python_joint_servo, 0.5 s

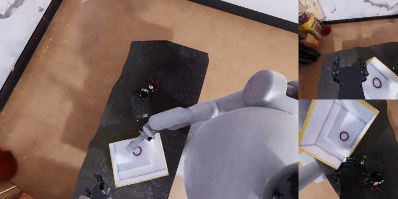R joints 1 2 -37 -99 -67 63 76, 298 24 155, 12 28 -95, 89 -45 -2, 18. L joints 15 27 -4 -105 -21 36 -9, 458 324 228, 80 -11 -59, -15 -99 -2, 69. Camera 287 -37 1021, 6 -17 -98, -94 -35 0
right.servo_j([0.017, 0.032, -0.643, -1.732, -1.162, 1.102, 1.322])
right.gripper.move(0.018)
left.servo_j([0.270, 0.480, -0.075, -1.831, -0.363, 0.633, -0.161])
left.gripper.move(0.069)

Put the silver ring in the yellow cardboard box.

right.servo_j([0.149, -0.189, -0.767, -1.249, -0.844, 0.881, 0.890])
right.gripper.move(0.000)
